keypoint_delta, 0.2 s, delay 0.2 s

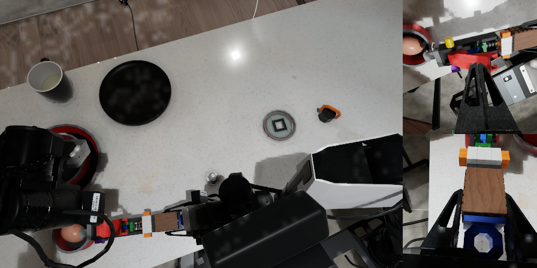R -64 616 11, -93 35 -11, -12 1 99, 36. L -187 501 33, 17 98 7, 99 -16 -6, 0. Camera 718, 0 95 32, 100 0 0

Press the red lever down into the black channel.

R500510502495500538503499466 L498497490503499489505499498
